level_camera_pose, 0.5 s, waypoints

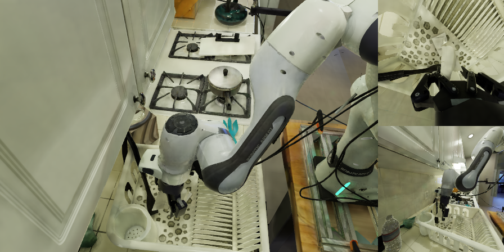R -64 762 348, -14 99 -9, 53 0 -85, 64. Camera 852, 0 75 66, 100 0 0
R484690337486599491553500415064

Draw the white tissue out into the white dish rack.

R498660349484598492543500410071
